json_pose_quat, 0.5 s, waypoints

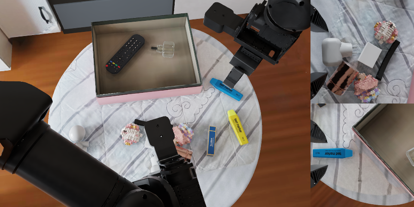R 475 -231 80, 6 6 -100, 70 -71 0, 39. L 264 -14 45, 26 4 -97, 14 -99 0, 72. Camera 157 28 754, 38 -7 -92, -17 -99 0
{"right": {"position": [0.475, -0.231, 0.080], "rotation": [0.017, -0.924, -0.380, -0.041], "gripper": 0.039}, "left": {"position": [0.264, -0.014, 0.045], "rotation": [0.010, -0.989, -0.071, -0.131], "gripper": 0.072}}

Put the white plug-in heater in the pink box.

{"right": {"position": [0.475, -0.231, 0.081], "gripper": 0.038}, "left": {"position": [0.264, -0.015, 0.019], "rotation": [0.011, -0.989, -0.072, -0.131]}}
